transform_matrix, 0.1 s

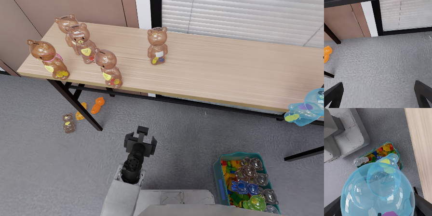R 393 -414 932, -11 27 -96, 88 -41 -22, 82. L 398 144 606, 79 -8 -60, -20 -97 -13, 89. Base. Camera 159 58 1321, 48 0 -88, 0 -100 0
right matrix: 0.456 0.883 -0.112 0.393 0.869 -0.414 0.270 -0.414 0.192 -0.221 -0.956 0.932; gripper: 0.082
left matrix: 0.577 -0.197 0.793 0.398 -0.223 -0.972 -0.079 0.144 0.786 -0.131 -0.604 0.606; gripper: 0.089
base: 0.000 0.000 0.000

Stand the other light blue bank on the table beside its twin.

right matrix: 0.481 0.875 -0.056 0.436 0.856 -0.454 0.249 -0.448 0.193 -0.167 -0.967 0.936; gripper: 0.070
